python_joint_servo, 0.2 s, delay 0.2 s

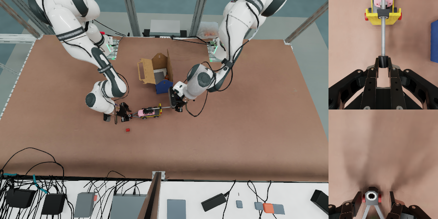R joints 22 38 1 -106 32 145 78, 578 -226 16, -5 30 -95, -99 -14 1, 52. L joints -24 31 -12 -108 -16 150 60, 537 96 102, 3 -32 -95, -99 -13 1, 20. Camera 839 28 932, -32 0 -95, -2 100 1
right.servo_j([0.376, 0.669, 0.021, -1.848, 0.551, 2.537, 1.361])
right.gripper.move(0.052)
left.servo_j([-0.420, 0.536, -0.201, -1.891, -0.271, 2.615, 1.051])
left.gripper.move(0.020)

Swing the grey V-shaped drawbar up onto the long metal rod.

right.servo_j([0.354, 0.680, 0.047, -1.826, 0.577, 2.531, 1.328])
right.gripper.move(0.050)
left.gripper.move(0.000)
